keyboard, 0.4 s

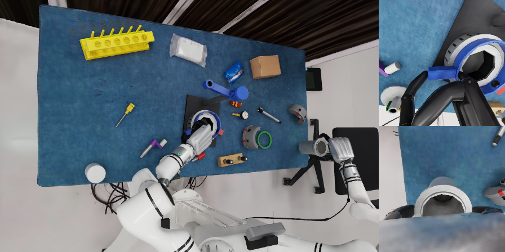R 1019 825 -21, 0 100 0, -2 0 100, 81, tips -15 81 135, -27 149 148, -26 72 85, -38 80 64, -56 81 57. L 421 902 41, 13 99 4, 93 -14 34, 49, tips 26 91 119, 48 136 138, 41 79 83, 54 82 67, 68 86 54. Camera 967, 42 91 6, 91 -42 0

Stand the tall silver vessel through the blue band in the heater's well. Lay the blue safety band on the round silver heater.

R> a9 r9 w1 q2 x46 L> z25
